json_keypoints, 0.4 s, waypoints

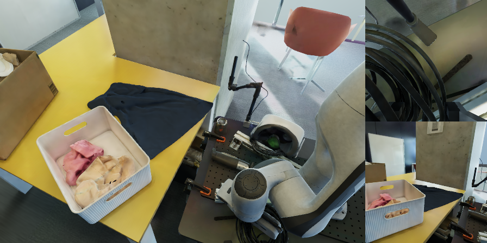R 203 215 99, -16 -12 -98, 93 -35 -11, 40. Camera 312 503 841, 24 -60 -76, -93 -37 0
{"arm": {"points": [222.7, 229.3, 216.2, 175.8, 225.3, 101.9, 231.2, 204.6, 95.4]}}

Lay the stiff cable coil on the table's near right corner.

{"arm": {"points": [320.8, 143.6, 273.6, 277.3, 138.5, 159.1, 326.1, 129.0, 152.0]}}
